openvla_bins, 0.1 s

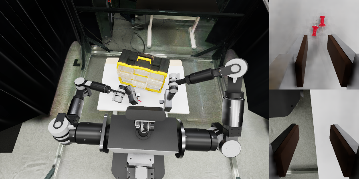R 238 134 1155, 0 46 89, 14 -88 45, 31. L 23 87 1268, 36 35 86, 24 86 -45, 20. Camera 1209, 0 -46 -89

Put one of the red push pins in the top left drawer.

128 128 128 128 128 128 102 127 127 126 128 128 128 69
